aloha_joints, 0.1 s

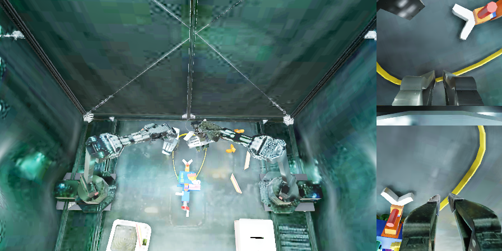R joints -33 28 -4 8 70 37, 213 -68 59, -15 -1 -99, 30 -95 -3, 8. L joints 33 24 5 -9 56 -125, 223 69 39, -6 -13 -99, -95 32 2, 10. Camera -226 20 1231, 44 -2 -90, 1 -100 2
[0.584, 0.419, 0.090, -0.149, 0.981, -2.177, 0.19, -0.576, 0.492, -0.077, 0.147, 1.224, 0.652, 0.15]

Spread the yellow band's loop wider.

[0.593, 0.400, 0.090, -0.158, 0.972, -2.179, 0.19, -0.583, 0.508, -0.090, 0.148, 1.234, 0.687, 0.14]
